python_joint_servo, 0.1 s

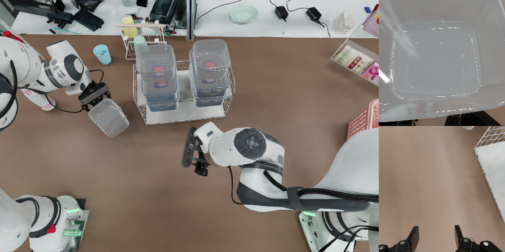R joints 66 -2 2 -145 -9 164 -7, 202 -22 169, 18 32 -93, 98 -14 14, 57. L joints -35 25 28 -125 -33 123 153, 450 416 37, -35 -23 -91, -69 72 8, 41. Camera 1 4 909, 40 1 -91, 1 -100 0
right.servo_j([1.149, -0.029, 0.033, -2.530, -0.151, 2.863, -0.115])
right.gripper.move(0.057)
left.servo_j([-0.612, 0.442, 0.489, -2.182, -0.577, 2.144, 2.672])
left.gripper.move(0.041)

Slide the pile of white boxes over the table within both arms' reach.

right.gripper.move(0.056)
left.servo_j([-0.582, 0.321, 0.403, -2.352, -0.636, 2.287, 2.668])
